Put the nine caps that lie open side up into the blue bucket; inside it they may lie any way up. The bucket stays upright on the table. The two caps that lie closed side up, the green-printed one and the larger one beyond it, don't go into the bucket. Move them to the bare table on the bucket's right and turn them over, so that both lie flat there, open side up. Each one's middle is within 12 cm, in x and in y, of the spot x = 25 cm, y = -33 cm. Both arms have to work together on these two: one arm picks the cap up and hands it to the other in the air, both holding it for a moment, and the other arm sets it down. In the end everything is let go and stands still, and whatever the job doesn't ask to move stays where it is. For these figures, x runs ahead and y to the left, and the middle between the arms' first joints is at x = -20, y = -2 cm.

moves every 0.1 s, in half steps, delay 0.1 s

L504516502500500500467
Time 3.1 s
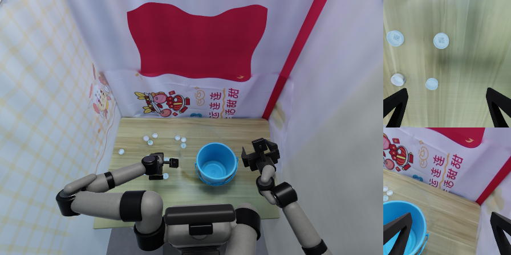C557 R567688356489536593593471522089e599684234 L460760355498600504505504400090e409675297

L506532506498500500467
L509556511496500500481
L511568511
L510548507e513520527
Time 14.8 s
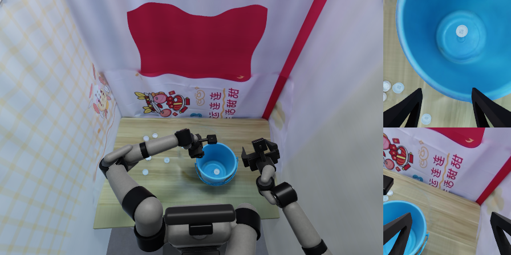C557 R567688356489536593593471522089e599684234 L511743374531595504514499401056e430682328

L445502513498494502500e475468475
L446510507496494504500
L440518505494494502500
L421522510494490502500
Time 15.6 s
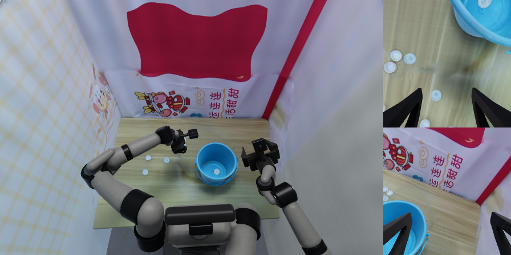C557 R567688356489536593593471522089e599684234 L490745381529595508523501403056e421676318

L446530505496494502500
L456536502496494502500
L454546503496494502500
L438558505496492502500
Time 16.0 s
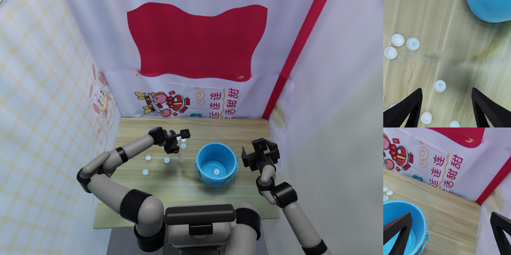C557 R567688356489536593593471522089e599684234 L479753384528596509527501404056e418677315

L454542499496494502500
L464548498496494502500
L468560502496494500500
L458572504496492502500
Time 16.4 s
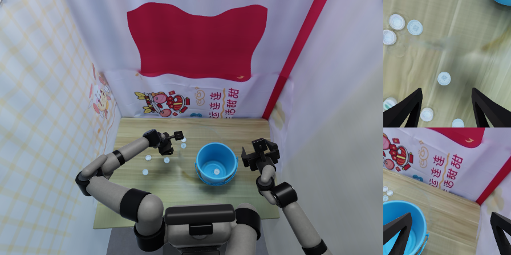C557 R567688356489536593593471522089e599684234 L470762386526596509532500405056e417681314

L472550496496494502500
L484550495498496500500
L490558497498496500500
L486566497498494502500
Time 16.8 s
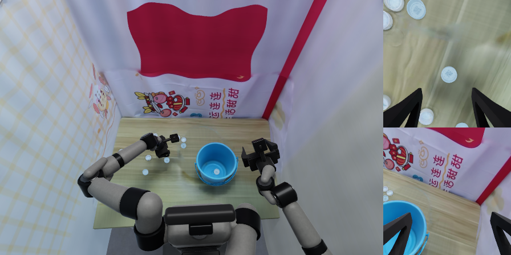C557 R567688356489536593593471522089e599684234 L466771387525596509535500406056e416685314

L490554495
L496532496498498500500
L496526496
L498526498
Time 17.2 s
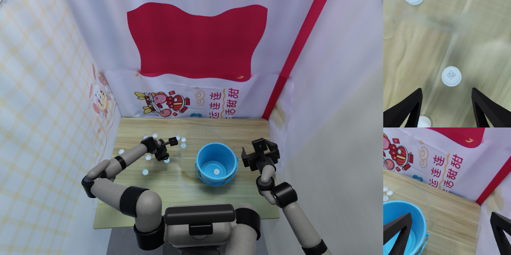C557 R567688356489536593593471522089e599684234 L465778387524597509537500407056e417690315

L498528496498498500500
L500524496
L500520496
L500518498
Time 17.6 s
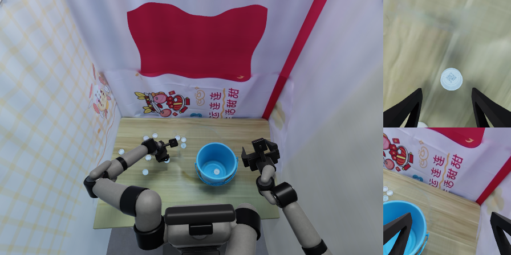C557 R567688356489536593593471522089e599684234 L465783386524597509538499407056e418693315

L500516498500498500500
L500516496
L500516494
L498512496
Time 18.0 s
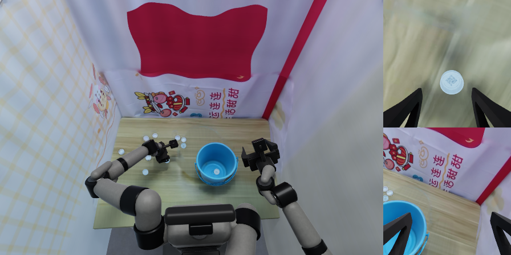C557 R567688356489536593593471522089e599684234 L465785386524597509539499408056e418694316

L500508496
L498506498
L498504498
L498504496
L500504496
L500504496
L500504498
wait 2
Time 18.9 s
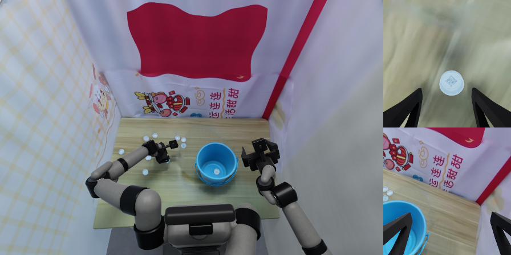C557 R567688356489536593593471522089e599684234 L465786386524597509539499408056e418695316

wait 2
L506514494
L513528489
L510532493
L506526496
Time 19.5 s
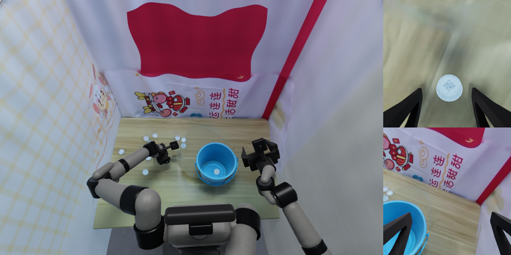C557 R567688356489536593593471522089e599684234 L466790385524597509539499408056e419697316

L500518500500500502492
L502514500500500502492
L502508500500500500488
L500506498500500500493
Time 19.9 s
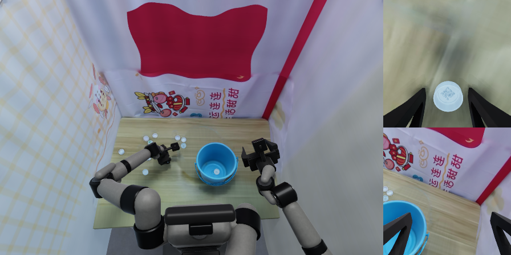C557 R567688356489536593593471522089e599684234 L467792385524597509539499408045e420699317

L498504498500500500476
L498502500500500500480
L496502500500500502490
L496502500500498502490
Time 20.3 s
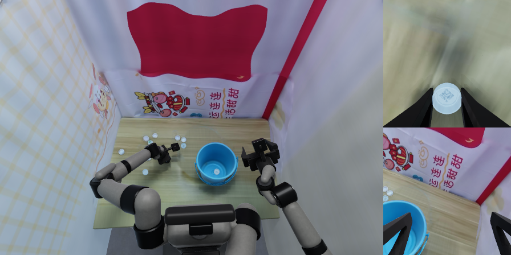C557 R567688356489536593593471522089e599684234 L467792386524597509539499408031e420699317

L498502500500500500490
L500482498
L498462498
L504426498500504502490
L500402498500508504490
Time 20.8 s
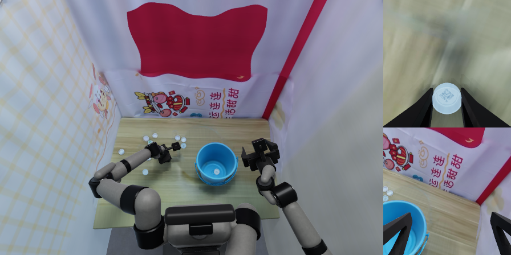C557 R567688356489536593593471522089e599684234 L468786386524597510537500407031e419695316

L520390493498512504490
L535390488498514504490
L561402479498516504490
L574412474498516504490
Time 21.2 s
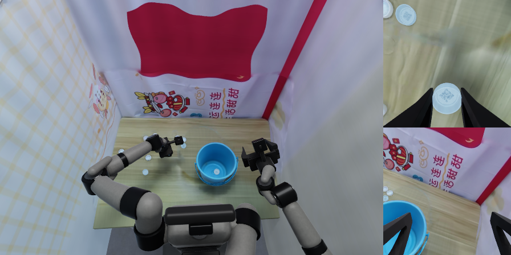C557 R567688356489536593593471522089e599684234 L474765384521597508528501404031e419684317

L586422469498516504490
L600426466498518502490
L600430468496518504490
L598432465496516504490
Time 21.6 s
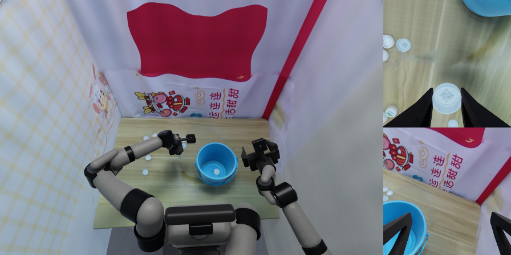C557 R567688356489536593593471522089e599684234 L491751379518598505519501402031e425677322

L602432466498518504490
L602432464498518502490
L602432466498518504490
L600430466498516504490
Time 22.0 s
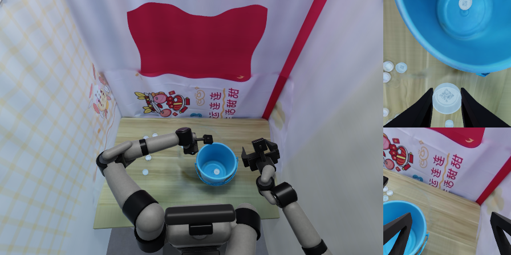C557 R567688356489536593593471522089e599684234 L510739372515599501507500400031e436671329

L590438473498514502490
L573448476498510502490e559454513
L539472484e534466504
L514484497
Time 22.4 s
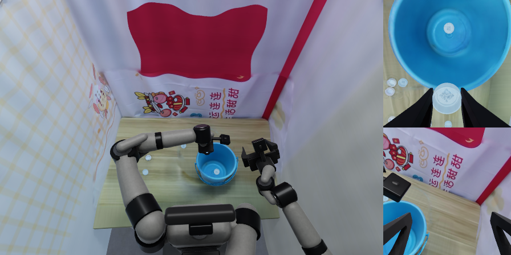C557 R567688356489536593593471522089e599684234 L524728368514599499500499400031e447666334

hold
hold
hold
L508522496
L518544493
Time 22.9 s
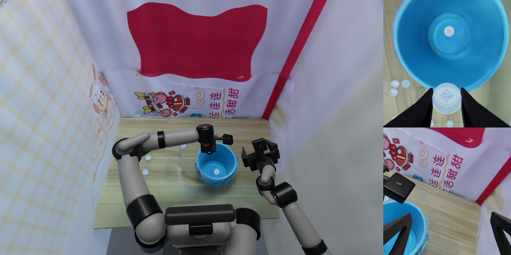C557 R567688356489536593593471522089e599684234 L525729369514599500500500400031e449666334

L525566487
L529570486
L523558491e519526511
L516560495e516520507
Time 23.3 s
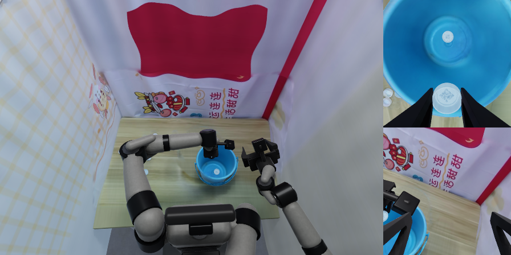C557 R567688356489536593593471522089e599684234 L528743367513599499501499400031e452675337

L516562495
L516558493
L508564492
L508566500e508528502
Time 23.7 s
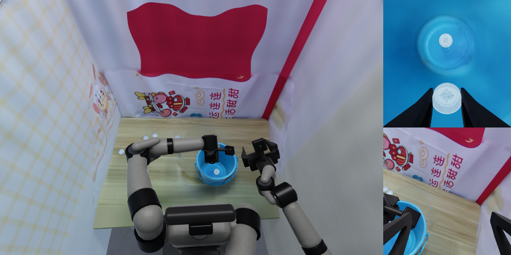C557 R567688356489536593593471522089e599684234 L530756367513599499501499400031e455681339

L506562500e508522502
L506560494
L510564497
L506562494
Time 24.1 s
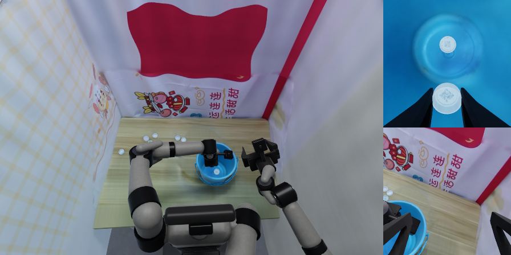C557 R567688356489536593593471522089e599684234 L531768367513599499501499400031e456687339

L504562496
L508564498
L506558498
L504548496
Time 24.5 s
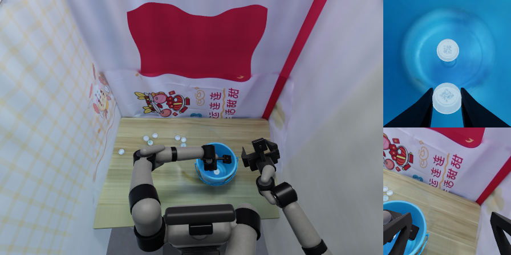C557 R567688356489536593593471522089e599684234 L530781366513599498501498400031e458694339

L508534500
L508528500
L506514496502502498521
L506502498502502498521
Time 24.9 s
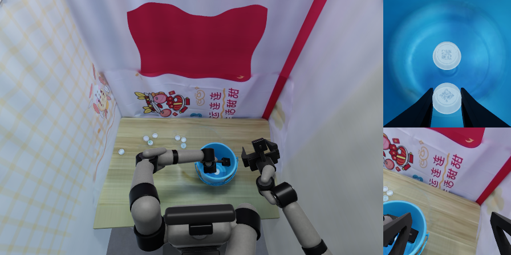C557 R567688356489536593593471522089e599684234 L530786366513599499501498400036e459697338

L506478500502502498521
L504458500500502498508
L504426500
L496406506
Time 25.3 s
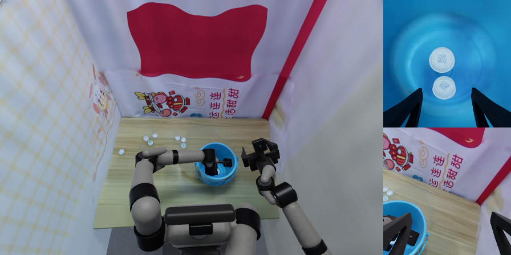C557 R567688356489536593593471522089e599684234 L532780365514599499499499400056e458694339

L500390506500494500500
L498386502500490500500
L489390511500484500500
L479396521500478500500e486448497
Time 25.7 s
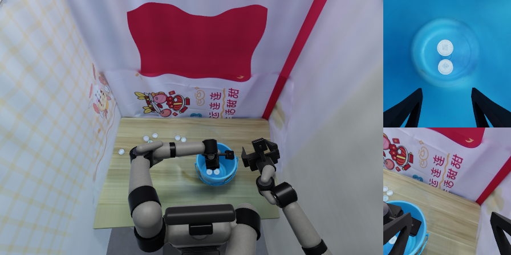C557 R567688356489536593593471522089e599684234 L532757366514599499505498400056e455684339

L460416540502474500500e480444493
L447432555502474502500
L438458563502474502500
L445476555500476500500
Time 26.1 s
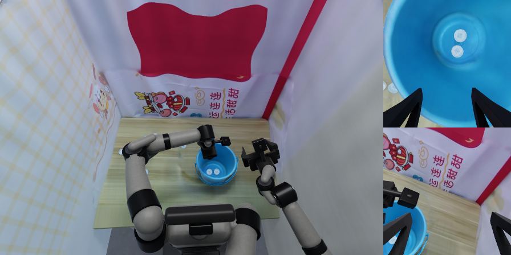C557 R567688356489536593593471522089e599684234 L522744376513599504523501403056e452675337

L458486540498482500500e493456488
L456492540498482500500e497454486
L453492551502482500500
L455500546500484500500
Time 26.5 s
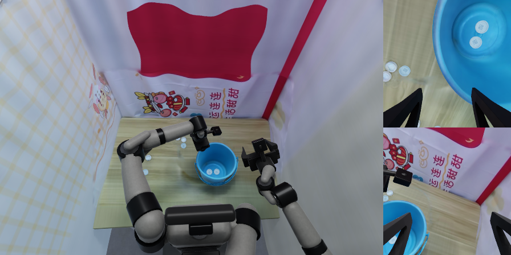C557 R567688356489536593593471522089e599684234 L513742385512599505536500407056e450670336

L458510542498484498500
L459516546500482498500
L460520542500482498500e502498500
L464528540500484498500e506502502
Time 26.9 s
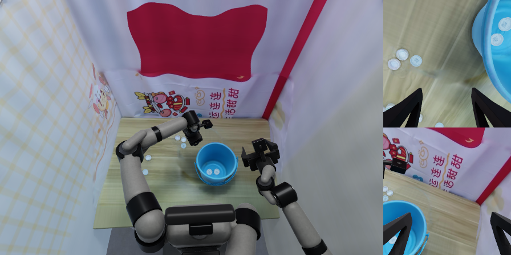C557 R567688356489536593593471522089e599684234 L504746394512599506548499412056e449670336

L464534538500484500500
L470534534500484500500
L480546529500484498500
L480552531500484498500
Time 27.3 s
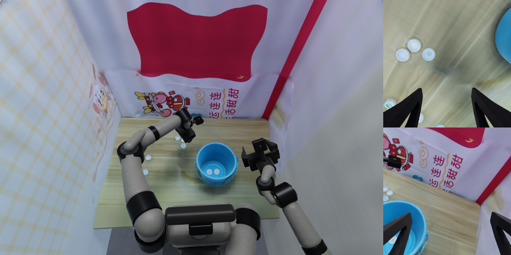C557 R567688356489536593593471522089e599684234 L496753401510599507559499419056e450674336

L482548527500486498500
L487554521500484498500
L495558522502482498500
L497558516500486498500
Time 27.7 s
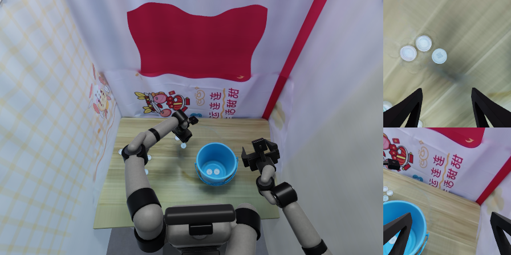C557 R567688356489536593593471522089e599684234 L490766406509599508569500428056e452682338

L499558510500486498500
L503552512502486498500
L506548506500488498500
L508540502500490498500
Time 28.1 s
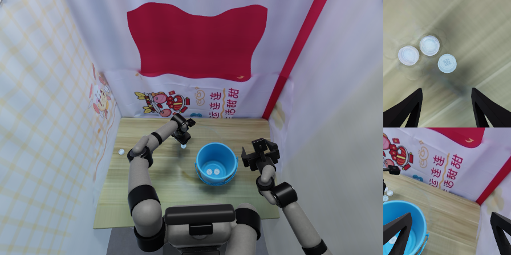C557 R567688356489536593593471522089e599684234 L489776407508599509575500434056e455689340

L508528506502494498500
L510522505500496496500
L508520504500496498500
L508516504
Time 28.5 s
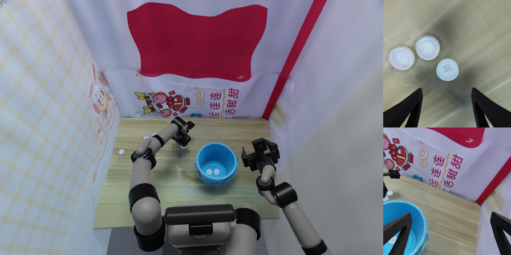C557 R567688356489536593593471522089e599684234 L488782408508599509578500438056e457693340

L510512503502498498500
L508508504
L506508504
L508508502500498496500
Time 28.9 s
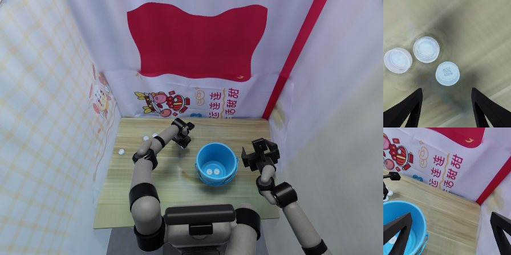C557 R567688356489536593593471522089e599684234 L489784408507599510579500439056e458695340

L508508504
L508506504500498498500
L508500502
L510496503
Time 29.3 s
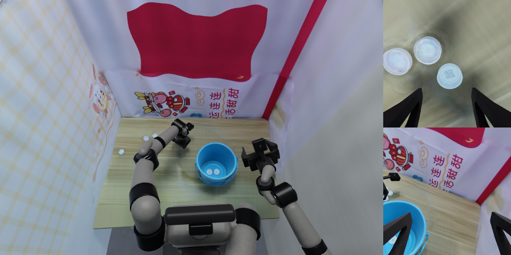C557 R567688356489536593593471522089e599684234 L488786408507599510580500440056e459695340

L508496502
L508496502
L508496502
L506498500
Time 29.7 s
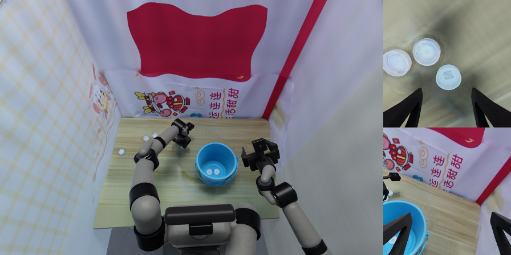C557 R567688356489536593593471522089e599684234 L489786408508599510580500440056e459695340

hold
hold
hold
hold
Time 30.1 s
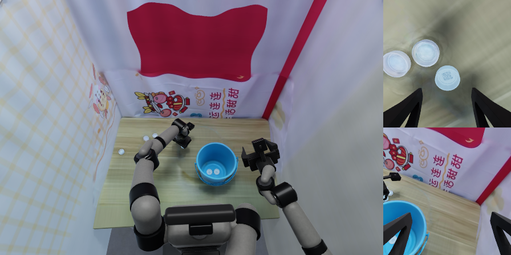C557 R567688356489536593593471522089e599684234 L489785408508599510580500440056e460696340

L506514504
L512530507
L512532503
L510526499
L504516502500500498493
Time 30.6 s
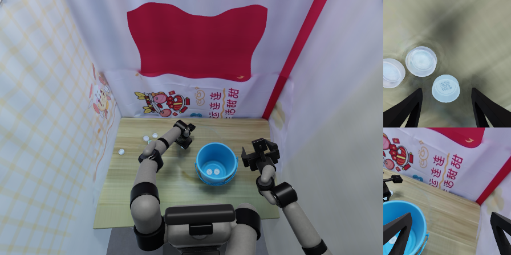C557 R567688356489536593593471522089e599684234 L491791409508599510580500440056e463698341

L500512502502500500493
L500510500500500500488
L500506500500500500492
L500502502500500500476
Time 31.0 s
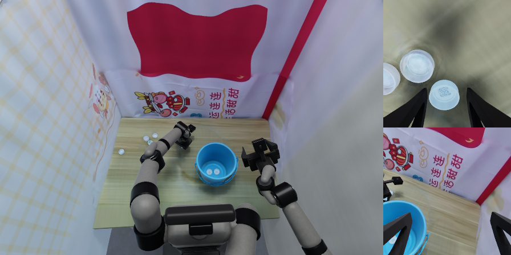C557 R567688356489536593593471522089e599684234 L491792409508599510580500440041e464698341

L500502500500500500480
L500502500500500500490
L500500500500500500490
L498502500500500500490
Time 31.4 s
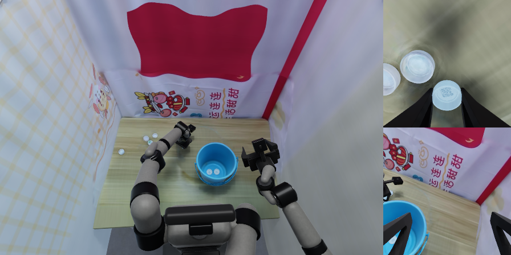C557 R567688356489536593593471522089e599684234 L491792409508599510580500440031e464698341

L498482500
L500462500
L500430500504510500490
L486412505508520502490
L484400499510526505490
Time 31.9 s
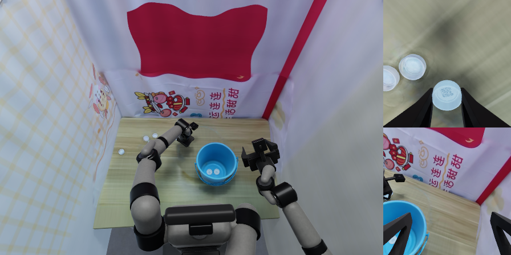C557 R567688356489536593593471522089e599684234 L495781410511599512574500433031e458692340

L490392491510530503490
L511394479510532501490
L520398471510530503490
L535412456508530502490
